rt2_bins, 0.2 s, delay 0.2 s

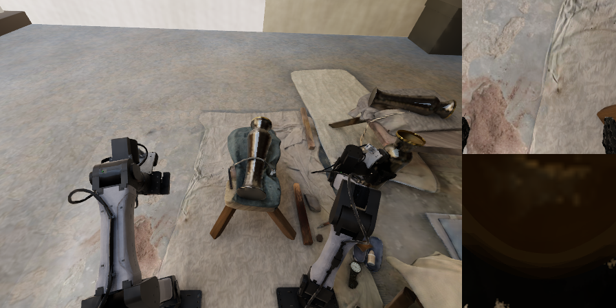R 383 -593 230, -5 -100 -2, -99 5 14, 75. L 278 277 301, 48 0 -88, 2 -100 1, 94. Camera -115 28 870, 68 -1 -73, -2 -100 0

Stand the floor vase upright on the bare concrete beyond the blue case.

0 127 128 111 128 128 126 162 128 128 128 128 128 128 0
